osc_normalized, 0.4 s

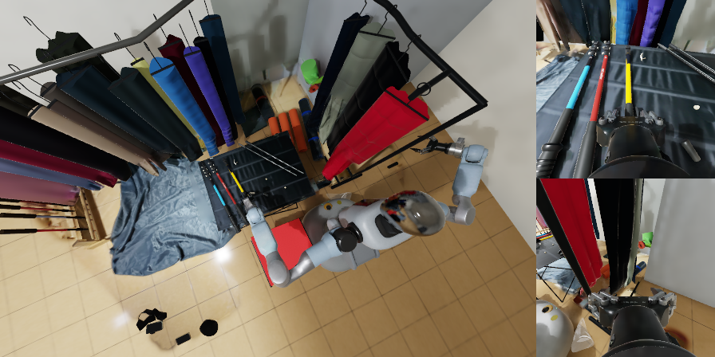R 294 -580 212, 71 39 -59, 48 -88 0, 104. L 482 584 25, 64 7 -76, 12 -99 0, 39. Camera 219 509 1412, 21 -9 -97, -42 -91 0

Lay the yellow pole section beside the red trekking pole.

[0.000, 0.000, 0.000, 0.000, 0.000, 0.000, -1.00, -0.106, -0.010, 0.365, -0.001, -0.005, 0.002, 0.22]
